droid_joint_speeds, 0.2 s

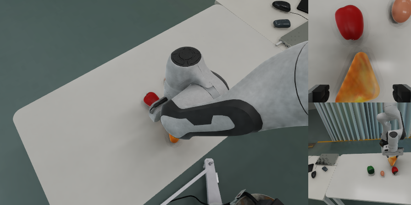R joints 2 13 -2 -137 1 149 50, 504 -2 117, 0 0 -100, -10 -99 0, 77. Camera 320 251 755, 35 -30 -89, -65 -76 0

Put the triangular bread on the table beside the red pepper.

[0.00, 0.00, 0.00, 0.00, 0.00, 0.00, 0.00, 0.00]
